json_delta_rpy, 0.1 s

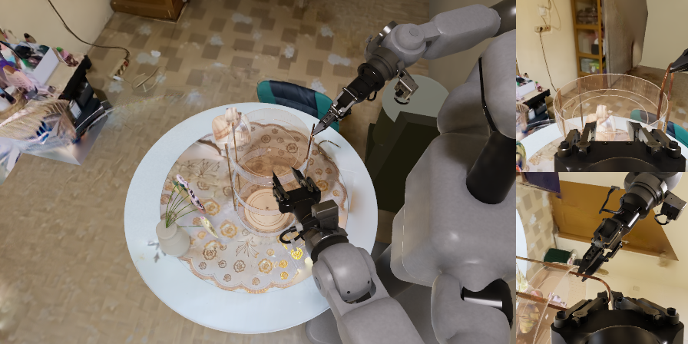R 339 -78 474, 54 81 -24, -4 30 95, 4. L 392 -1 407, 49 -79 -37, -85 -53 0, 40. Camera 344 426 1140, 12 -49 -86, -97 -24 0

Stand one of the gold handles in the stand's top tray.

{"right": {"position": {"x": 0.2, "y": 0.1, "z": -0.4}, "rotation": {"roll": 0.0, "pitch": -0.2, "yaw": 0.0}, "grip": 0.00}}
